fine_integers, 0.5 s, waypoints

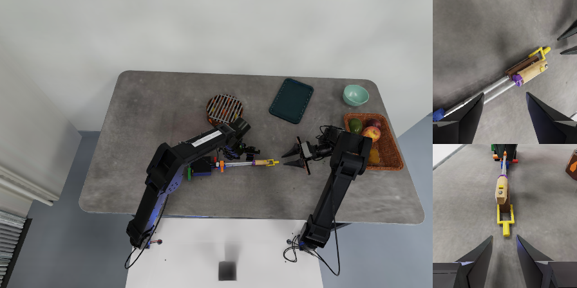R 333 -269 26, -9 86 -51, 99 11 1, 30. L 318 -86 70, 3 -45 -89, -32 -85 42, 53. Camera -126 47 979, 49 -1 -87, 1 -100 2
33337,-26939,2614,-14832,-16670,-8606,3016,31798,-8583,7050,26500,-4248,1459,5252

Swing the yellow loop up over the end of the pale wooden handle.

33350,-26934,2615,-14833,-16662,-8612,3062,32197,-9636,6891,24178,-9271,3666,5350
